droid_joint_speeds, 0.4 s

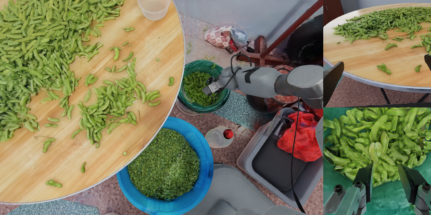R joints -15 42 -77 48 19 -6 -20, 439 -486 366, 24 -9 -97, 95 -17 25, 36. L joints 99 -64 -72 -133 -39 32 25, 418 351 906, 93 -21 -29, -22 -98 0, 100. Camera 356 -15 1517, 16 -16 -97, -70 -71 1

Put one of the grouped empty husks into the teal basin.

[0.36, -0.58, 0.25, 0.69, -0.13, -0.01, -0.63, 0.73, 0.00, 0.00, 0.00, 0.00, 0.00, 0.00, 0.00, 0.00]
